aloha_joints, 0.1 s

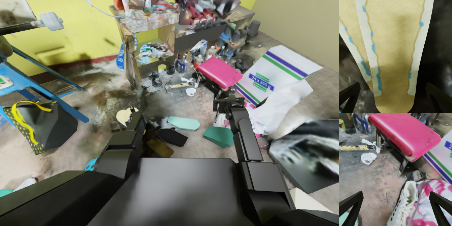R joints -5 9 -1 -86 1 1 34, 605 -279 263, 84 -10 -53, -2 -99 17, 99. L joints 23 2 2 37 7 30 -47, 545 246 47, 13 21 -97, 50 -86 -12, 95. Torso joints 321. Base. Camera 218 25 777, 51 0 -86, 1 -100 0
[0.409, 0.038, 0.030, 0.643, 0.117, 0.527, -0.816, 0.95, -0.089, 0.149, -0.021, -1.503, 0.021, 0.019, 0.585, 0.99, 0.321, 0.000, 0.000, 0.000]

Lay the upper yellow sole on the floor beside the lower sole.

[0.421, 0.037, 0.030, 0.611, 0.125, 0.527, -0.793, 0.96, -0.089, 0.149, -0.021, -1.503, 0.021, 0.019, 0.585, 0.99, 0.321, 0.000, 0.000, -0.001]
